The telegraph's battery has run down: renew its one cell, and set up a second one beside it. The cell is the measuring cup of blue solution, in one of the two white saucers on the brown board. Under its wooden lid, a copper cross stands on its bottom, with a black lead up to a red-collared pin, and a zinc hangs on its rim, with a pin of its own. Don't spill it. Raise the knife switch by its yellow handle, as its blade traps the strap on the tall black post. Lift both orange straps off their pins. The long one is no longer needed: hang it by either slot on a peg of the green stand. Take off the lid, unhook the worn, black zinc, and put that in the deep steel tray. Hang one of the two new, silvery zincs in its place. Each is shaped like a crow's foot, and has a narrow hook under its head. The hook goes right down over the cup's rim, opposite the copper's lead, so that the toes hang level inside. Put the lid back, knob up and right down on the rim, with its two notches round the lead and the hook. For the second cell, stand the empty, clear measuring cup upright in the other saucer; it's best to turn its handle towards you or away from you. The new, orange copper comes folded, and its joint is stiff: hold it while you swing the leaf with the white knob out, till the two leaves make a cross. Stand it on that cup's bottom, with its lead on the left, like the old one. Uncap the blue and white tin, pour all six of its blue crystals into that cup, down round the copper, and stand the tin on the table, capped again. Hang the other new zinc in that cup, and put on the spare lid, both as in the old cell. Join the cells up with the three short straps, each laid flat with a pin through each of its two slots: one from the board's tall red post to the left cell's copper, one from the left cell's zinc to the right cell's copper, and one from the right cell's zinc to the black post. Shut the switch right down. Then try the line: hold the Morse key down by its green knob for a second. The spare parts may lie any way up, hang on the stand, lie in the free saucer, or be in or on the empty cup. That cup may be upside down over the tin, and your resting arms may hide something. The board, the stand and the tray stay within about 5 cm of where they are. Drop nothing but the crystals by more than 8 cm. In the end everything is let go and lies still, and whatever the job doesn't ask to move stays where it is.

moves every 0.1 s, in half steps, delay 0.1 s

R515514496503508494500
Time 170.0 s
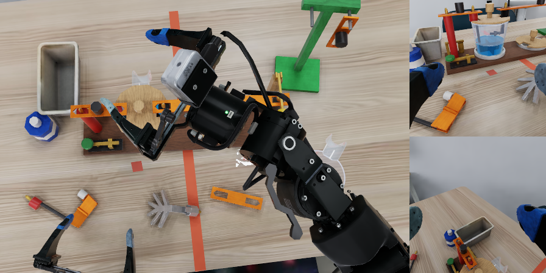C576 R475621302414505550550500587093e556638240 L456682258525494597597506475093e454638184

R530520492507514491500
R551538482511524483500
R566548478514532478500
R577562472515538472460
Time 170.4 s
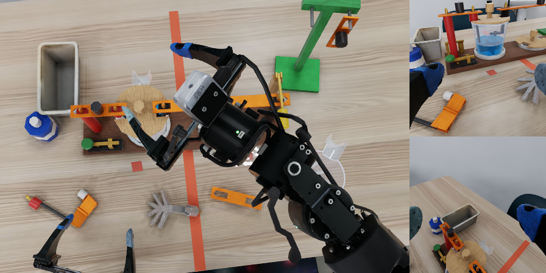C576 R485630300425513565563487576093e562638232 L456682258525494597597506475093e454638184

R586566469517542470460
R586572465517542468465
R586576465517542468483
R588576467515542470493
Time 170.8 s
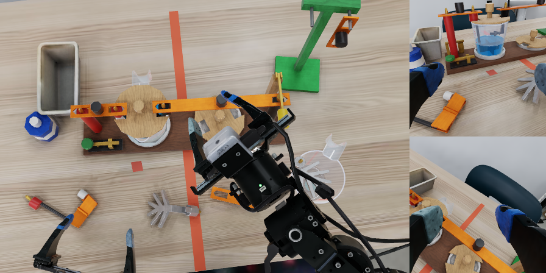C576 R504645294454516587578461549047e568636216 L456682258525494597597506475093e454638184

R590584468513544468500
R590582470515544468500
R584580469515542470500
R570568477512534474500e443510449
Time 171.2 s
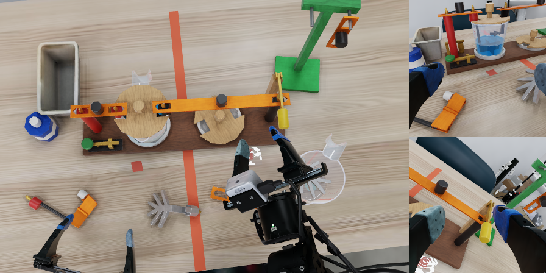C576 R523661288487512598576438518046e566634205 L456682258525494597597506475093e454638184

R557556485509528479500e438512456
R539534508504522488500
R520516525503510494500
R506498523
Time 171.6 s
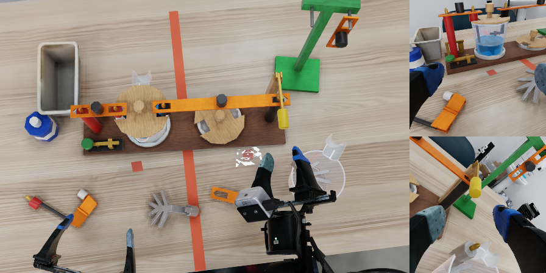C576 R531670288501510600570429506046e559636200 L456682258525494597597506475093e454638184

R500496512e481506495
R497496504e481502491
R500496502
R500496502
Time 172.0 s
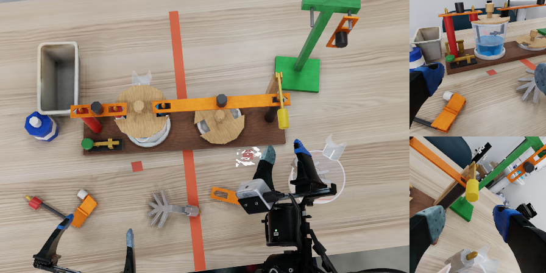C576 R531669289501509600571430505046e557637201 L456682258525494597597506475093e454638184

R500496502
R500496502
R500496502
hold
hold
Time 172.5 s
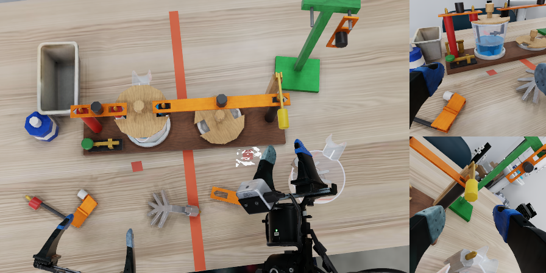C576 R531669290501508600571430505046e557637201 L456682258525494597597506475093e454638184

R499500518
R503502535
R505502543
R506504541e465516517
R503504533e462514508
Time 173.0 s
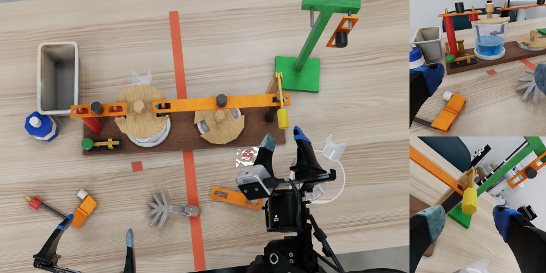C576 R531669297500508600570429506046e555639205 L456682258525494597597506475093e454638184

R504504525
R504502515
R503502509
R501502504500502500460
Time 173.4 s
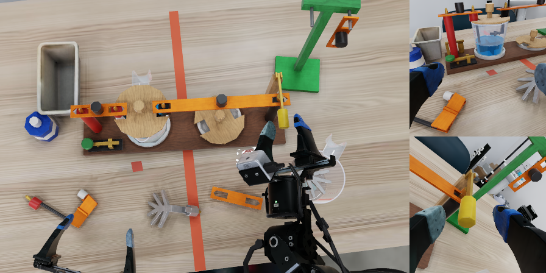C576 R531670300501508600571430505046e551641206 L456682258525494597597506475093e454638184

R502502502500500500460
R500502502500500500469
R502500500500500498485e492502499
R502502500500500500485
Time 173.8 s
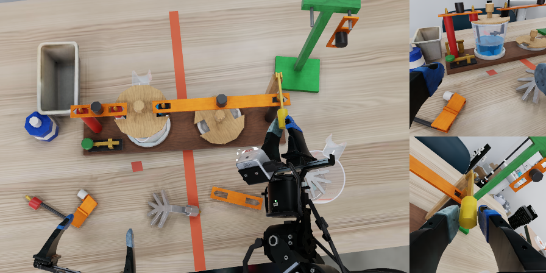C576 R531670300501508600571430505016e551641206 L456682258525494597597506475093e454638184

R502500500500502500485
R502492502486502498490
R500484502474500498490
R500480502466498499490
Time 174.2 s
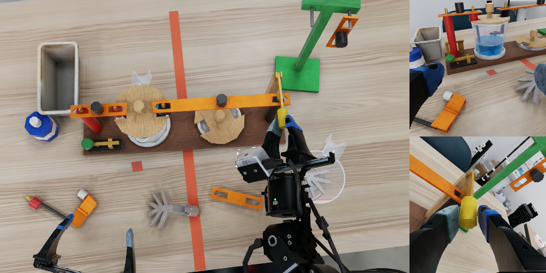C576 R531668301502517599570429510016e551640206 L456682258525494597597506475093e454638184

R499474504464498498490
R499472506462498498490
R499472508462500498490
R498474510464500498490e506510541
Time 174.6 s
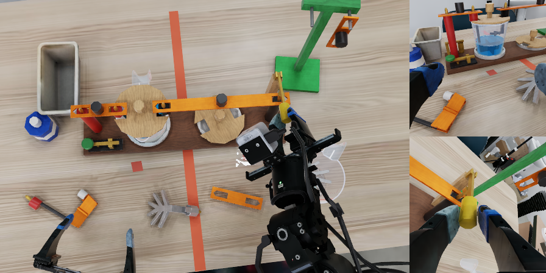C576 R531664302503543590569434529016e553641208 L456682258525494597597506475093e454638184

R498474510464500498490e502512553
R498476514464498498490
R498476514464498498490
R498478516462500498490
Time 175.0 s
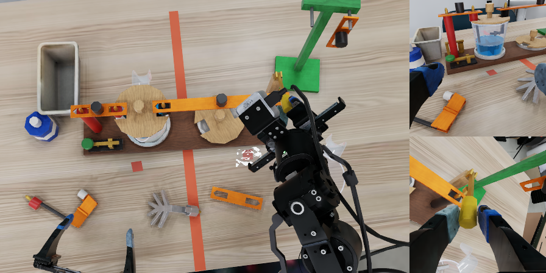C576 R531659304503566575568443546016e551642220 L456682258525494597597506475093e454638184

R499478518464500498490
R499480520464500498490e487488593
R501486522470498499490e571462600
R502490512478500497490
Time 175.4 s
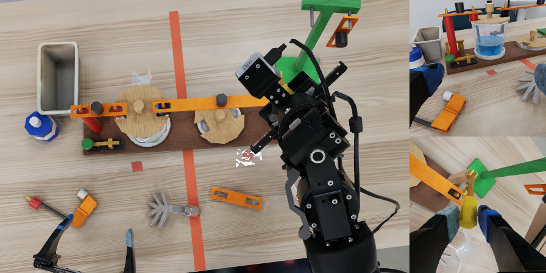C576 R531655308503583556568457559016e552637239 L456682258525494597597506475093e454638184

R504490513475500494490e636366616
R505488517467498491490e567372604
R503490519469498493490
R504492515477498494490
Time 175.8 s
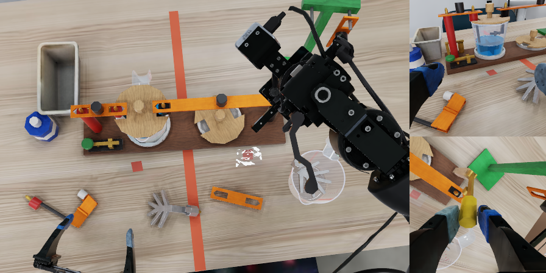C576 R531653311505593538568469567016e570619257 L456682258525494597597506475093e454638184

R500494512481498495490
R498496510484498498490
R500496510482498497490
R498496512480498497490
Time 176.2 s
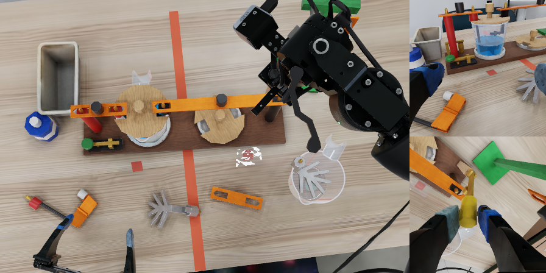C576 R531652313506597525567477570016e568611264 L456682258525494597597506475093e454638184

R498496510484498498490
R499498506492500499521
R500500502498498498521
R498500500500498500516
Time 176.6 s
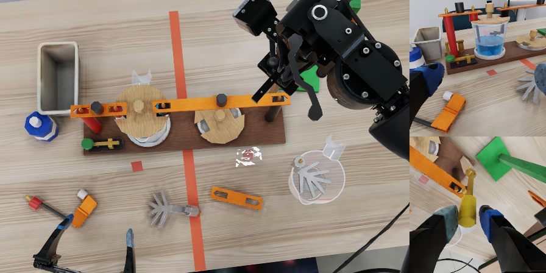C576 R531652315507598519567482572032e566607267 L456682258525494597597506475093e454638184

R496500499
R496500499
R496500499
R496500499
R496500499
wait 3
R499480496
R497458491
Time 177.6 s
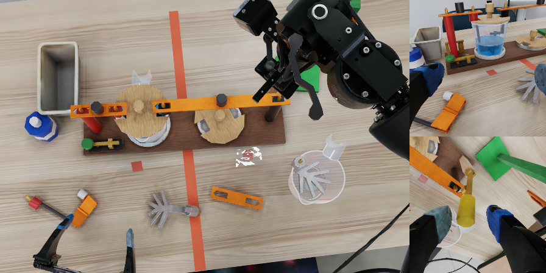C576 R530651314506598517567484572034e567604267 L456682258525494597597506475093e454638184

R497444493506502499500
R497444493508504501500
R487466490518512515500
R481482491530522527500
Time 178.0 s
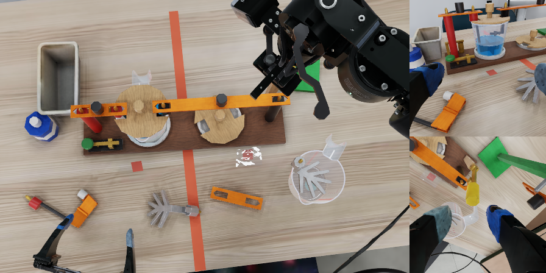C576 R528641312502597524572482568034e571598267 L456682258525494597597506475093e454638184

R478496484535524534500
R474496486539524536500
R472500484537526536507
R471504481535528536507
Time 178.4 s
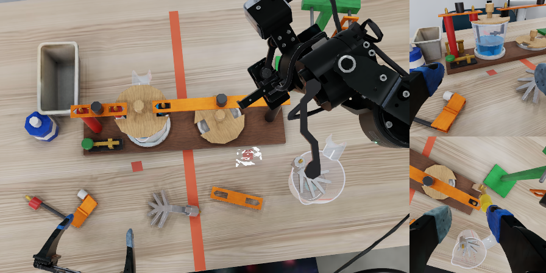C576 R523640311486585550587487547036e577604259 L456682258525494597597506475093e454638184

R465516476531530533505
R460526473528534531500e440676428
R445556465504534525500
R443580461485538518500
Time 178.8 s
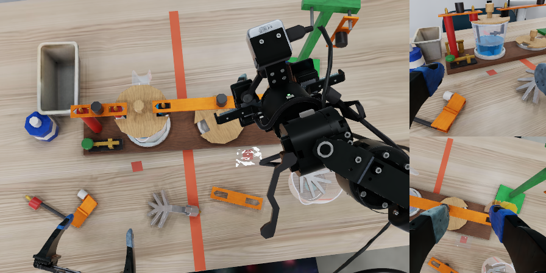C576 R518643308485571569596493528039e573620252 L456682258525494597597506475093e454638184

R443590463472532510500
R451586474471526502500e391558461
R471566493482516499500
R483552503490508500500
